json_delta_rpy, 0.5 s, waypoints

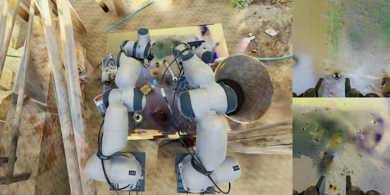R 789 -237 126, 61 7 -79, 12 -99 0, 35. L 787 101 43, 2 0 -100, 5 -100 0, 35. Camera 75 25 1150, 34 6 -94, 2 -100 -6

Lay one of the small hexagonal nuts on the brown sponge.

{"right": {"position": {"x": -0.2, "y": 0.2, "z": 0.7}, "rotation": {"roll": 0.1, "pitch": 0.2, "yaw": -0.1}}, "left": {"position": {"x": 2.0, "y": -2.0, "z": -28.0}, "rotation": {"roll": -0.3, "pitch": -0.4, "yaw": 1.8}, "grip": 0.39}}
